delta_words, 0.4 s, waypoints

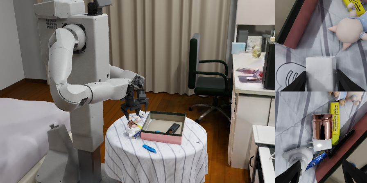R -31 777 1695, 13 97 21, 86 -22 46, 63. L 30 852 1924, 7 82 -57, -99 0 -13, 45. Camera 888, 0 34 94, 100 0 0

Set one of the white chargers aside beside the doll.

R left 10 down 2 away 22 tipnear 1 cw 1 tipright 1 open 1 L down 8 away 1 tipaway 0 close 45
